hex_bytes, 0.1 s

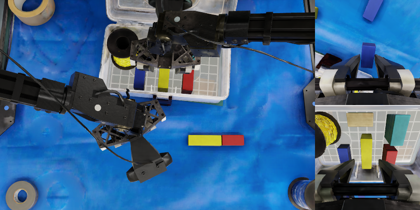R 16 699 243, 1 100 0, 100 -1 -8, 51. L -62 712 96, -2 100 1, -90 -2 -44, 26. Camera 787, 0 98 21, 100 0 0

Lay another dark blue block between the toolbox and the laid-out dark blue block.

7FE8008148008008002EF8237CB82E7FB7FB8D4C87
